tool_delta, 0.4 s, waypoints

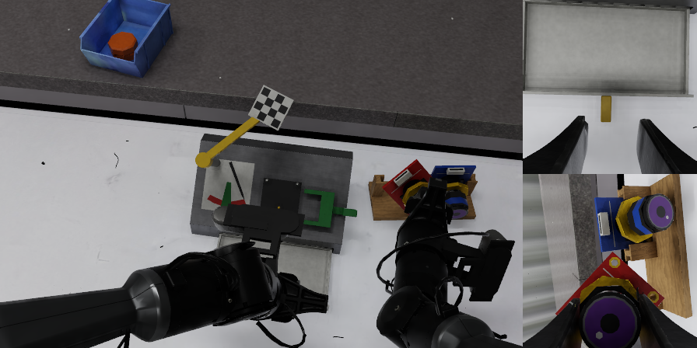R 218 639 402, 28 40 87, -8 92 -39, 34. L 5 670 292, 12 92 37, 98 -5 -19, 33. Camera 758, 0 81 58, 100 0 0

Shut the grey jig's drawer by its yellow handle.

R500502503502500533466 L481496513506495499501
